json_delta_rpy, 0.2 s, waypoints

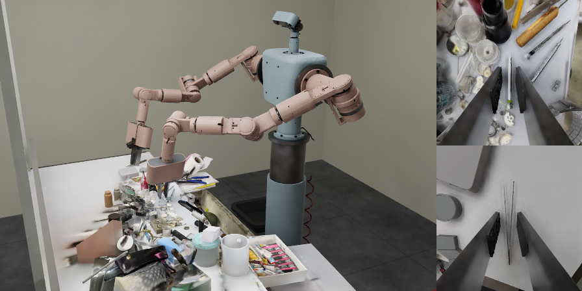R 637 -335 93, 23 13 -96, 47 -89 -1, 24. L 593 51 96, 5 -34 -94, -99 -16 0, 18. Camera 943 1678 908, -32 -88 -34, -94 34 0

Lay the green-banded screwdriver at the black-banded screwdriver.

{"right": {"rotation": {"roll": 0.0, "pitch": 0.1, "yaw": 0.0}, "grip": 0.30}, "left": {"position": {"x": 1.1, "y": 1.9, "z": -0.8}, "rotation": {"roll": 0.1, "pitch": -0.4, "yaw": 0.1}, "grip": 0.00}}
